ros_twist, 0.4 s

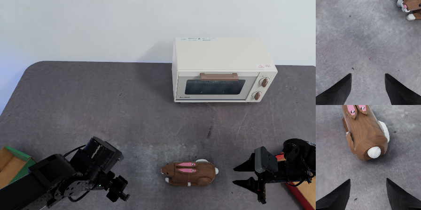R 247 -259 64, 16 73 -67, 93 -34 -14, 44. L 224 112 107, 29 -28 -92, -62 -79 5, 44. Camera 3 -5 739, 62 -1 -79, -1 -100 1

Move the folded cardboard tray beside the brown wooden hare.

right_twist: {linear: {x: -0.029, y: -0.056, z: 0.002}, angular: {x: -0.15, y: 0.19, z: -0.38}}
right_gripper: {position: 0.044}
left_twist: {linear: {x: -0.025, y: 0.105, z: -0.001}, angular: {x: 0.03, y: 0.06, z: 0.46}}
left_gripper: {position: 0.044}
